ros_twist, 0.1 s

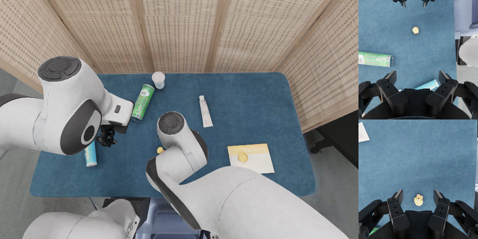R 322 52 135, 0 0 -100, -100 -1 0, 61. L 321 249 309, -4 3 -100, -100 2 4, 85. Camera 183 6 877, 35 6 -94, 16 -99 0

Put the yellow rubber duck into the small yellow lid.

right_twist: {linear: {x: -0.015, y: 0.142, z: -0.017}, angular: {x: 0.00, y: 0.00, z: 0.00}}
right_gripper: {position: 0.061}
left_twist: {linear: {x: 0.000, y: 0.000, z: 0.000}, angular: {x: 0.00, y: 0.00, z: 0.00}}
left_gripper: {position: 0.085}
